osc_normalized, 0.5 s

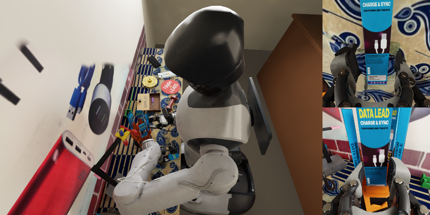R 286 -89 198, 92 37 15, 37 -93 0, 40. L 188 65 13, -26 -12 -96, -40 92 -1, 59. Camera 168 380 1055, 5 -57 -82, -100 -9 0

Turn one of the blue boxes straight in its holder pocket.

[0.047, -0.077, -0.001, 0.002, 0.000, 0.430, 1.00, 0.001, 0.002, 0.003, 0.001, 0.000, 0.000, 0.01]
